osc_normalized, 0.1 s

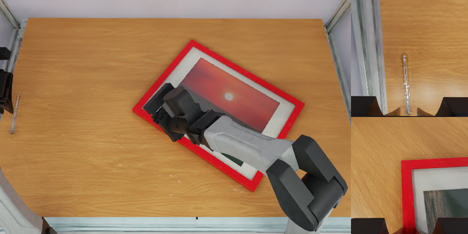R 331 12 30, 39 50 -77, 78 -62 -1, 18. L 377 496 62, 10 -4 -99, -1 -100 4, 27. Camera 18 5 843, 40 -1 -92, 0 -100 2

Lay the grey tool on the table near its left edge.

[0.000, 0.000, 0.000, 0.000, 0.000, 0.000, 1.00, -0.002, 0.001, 0.000, 0.002, -0.004, 0.002, 0.25]
